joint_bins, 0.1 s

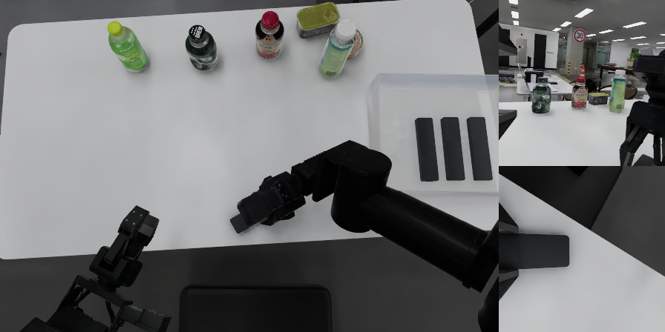R joints -55 -26 93 -71 -8 4 54, 369 -12 21, -25 43 -87, 86 51 0, 38. L joints 23 63 -37 -122 -44 22 27, 344 202 178, 90 -42 -14, -17 -3 -99, 56. Camera 304 1 853, 20 2 -98, 1 -100 -2

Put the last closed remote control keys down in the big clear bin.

124 119 126 115 126 133 132 47 128 128 128 128 128 128 128 135
